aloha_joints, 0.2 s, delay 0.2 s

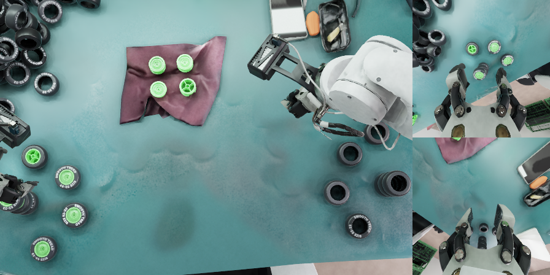R joints -15 -39 0 -101 -19 4 59, 423 -164 140, 20 24 -95, 76 -65 0, 49. L joints 28 -7 -2 -113 21 -6 -45, 320 354 141, 20 -16 -97, -64 -77 -1, 66. Camera 225 17 960, 16 -1 -99, -9 -100 0
[0.485, -0.118, -0.039, -1.979, 0.365, -0.099, -0.784, 0.55, -0.264, -0.689, 0.000, -1.756, -0.332, 0.072, 1.027, 0.41]

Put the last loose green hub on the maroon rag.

[0.485, -0.118, -0.039, -1.979, 0.365, -0.099, -0.784, 0.55, -0.260, -0.663, -0.001, -1.768, -0.329, 0.059, 1.031, 0.41]
